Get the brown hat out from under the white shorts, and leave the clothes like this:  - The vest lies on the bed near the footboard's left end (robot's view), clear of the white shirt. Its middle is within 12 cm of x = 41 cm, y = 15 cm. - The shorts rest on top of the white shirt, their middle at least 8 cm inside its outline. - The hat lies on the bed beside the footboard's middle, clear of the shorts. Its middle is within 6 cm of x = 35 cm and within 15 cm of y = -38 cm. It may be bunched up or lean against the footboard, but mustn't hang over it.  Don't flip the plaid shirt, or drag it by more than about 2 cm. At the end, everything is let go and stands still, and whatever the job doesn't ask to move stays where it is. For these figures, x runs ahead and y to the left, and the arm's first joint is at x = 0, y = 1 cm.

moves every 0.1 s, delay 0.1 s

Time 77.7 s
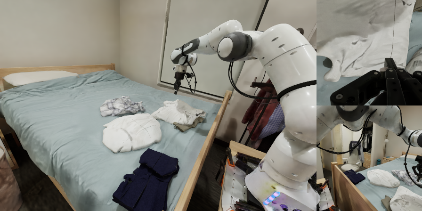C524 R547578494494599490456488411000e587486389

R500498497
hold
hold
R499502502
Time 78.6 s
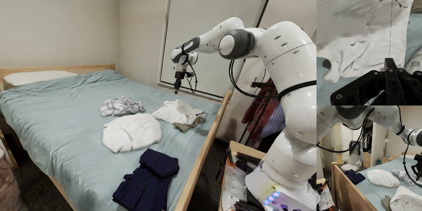C524 R547577493495599490456489411000e587484388

R499501502
R499501501
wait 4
R500516501499500500540
R500531500499499500540
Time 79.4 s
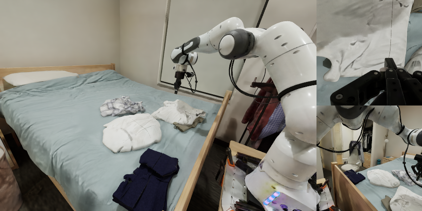C524 R547577493495599490456489411002e587484388

R500537500499499501540
R499545499499499501540
R498544499499499501534
R497539499499498502525
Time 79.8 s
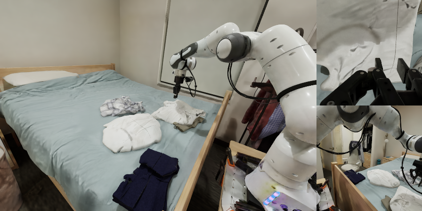C524 R548589493496599490456489411039e586488390

R497526499499498502516
R496521499499498503506
R496517500499498503500
R496516500499498503500
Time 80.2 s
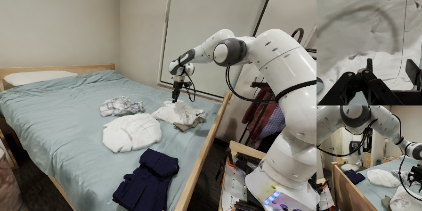C524 R548598492497599490456489411055e585492391

R497515500499498503500
R497514500499498503500
R497512500499498504500
R497511500499499504500
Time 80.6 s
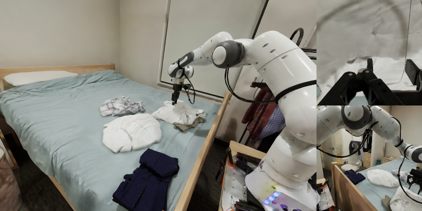C524 R548601492498599489456489411055e584493392

R497510500499499504500
R496510500499499504500
R496508499499499504500
R496505499498499504500
